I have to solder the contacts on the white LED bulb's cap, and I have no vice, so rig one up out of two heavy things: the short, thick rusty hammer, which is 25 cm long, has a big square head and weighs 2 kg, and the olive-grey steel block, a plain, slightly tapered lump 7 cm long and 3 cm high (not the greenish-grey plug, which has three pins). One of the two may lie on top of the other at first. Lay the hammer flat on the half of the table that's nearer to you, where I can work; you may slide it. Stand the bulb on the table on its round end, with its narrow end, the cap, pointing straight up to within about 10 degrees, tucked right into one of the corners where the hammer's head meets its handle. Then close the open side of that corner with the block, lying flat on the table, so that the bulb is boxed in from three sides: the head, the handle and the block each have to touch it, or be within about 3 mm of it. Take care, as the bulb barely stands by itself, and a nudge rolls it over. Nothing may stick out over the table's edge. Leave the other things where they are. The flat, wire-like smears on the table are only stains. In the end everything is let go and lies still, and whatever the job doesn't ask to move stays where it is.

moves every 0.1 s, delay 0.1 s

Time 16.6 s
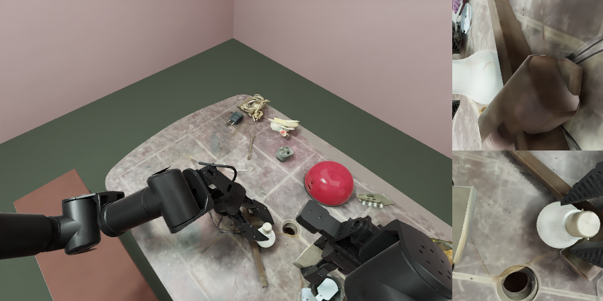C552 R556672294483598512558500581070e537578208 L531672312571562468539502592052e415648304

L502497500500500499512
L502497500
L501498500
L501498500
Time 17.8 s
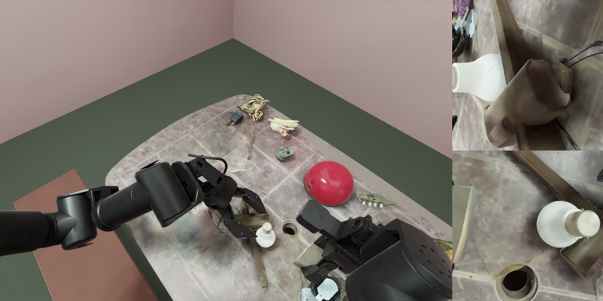C552 R556672295483598512556500583070e537579209 L523666316572562468540502592071e409648308

R482515522498487498490 L448485532501502500500
R482519519498490499490 L445488533
R484521515499495500490 L446487534500502500500
R488521509 L447488532
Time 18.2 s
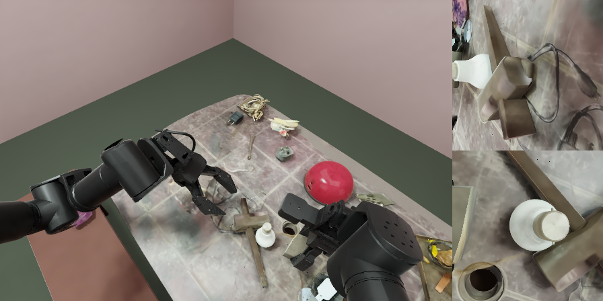C552 R550677302484598508544500590070e534582218 L502659328571562466542502591071e393647317

R490519507 L448489534500501500500
R492513504 L453490529
R495509503 L457491528501501501500
R497505502 L471495518
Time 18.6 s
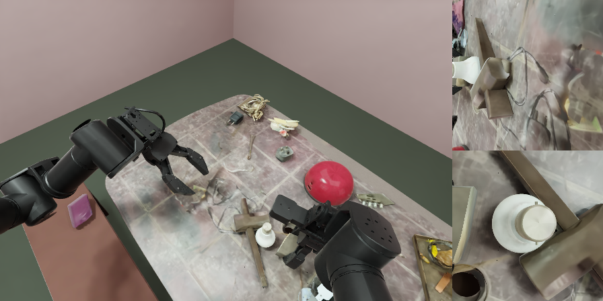C552 R546683305484598507543500590070e532586221 L482655340570562464545502589071e378644320

R498503501 L483497512
R498502500 L492500502
R498502500 L496501501
R499502500
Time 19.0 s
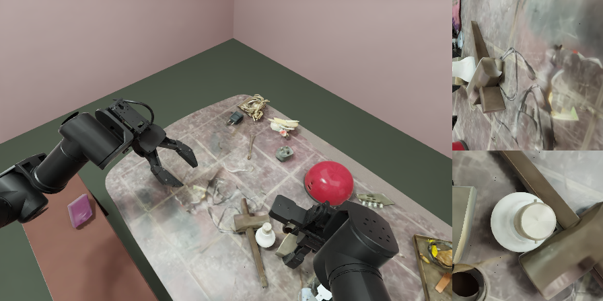C552 R546684305484598508543500590070e532586222 L476653344570562464545501589071e373643321

R499501500
hold
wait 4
R497502501
R495504502
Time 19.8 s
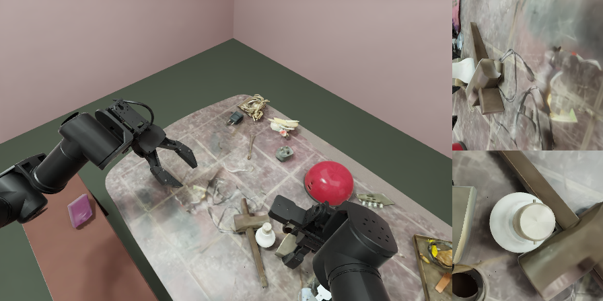C552 R546684305484598508543500590070e532586222 L476654344569562464545502589071e373643321

R491506503
R489507504
R492506503
R495505502
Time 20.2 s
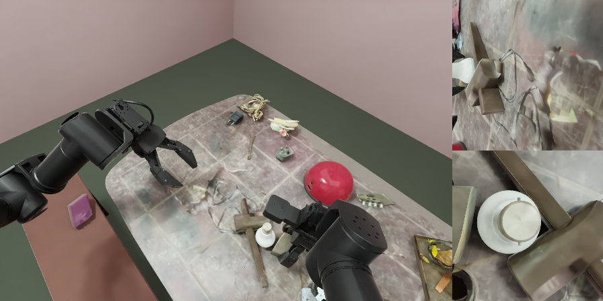C552 R543686306484598507543500590070e532587223 L476654344569562464545502589071e373643321

R498503501
hold
hold
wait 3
R500501500500500500523
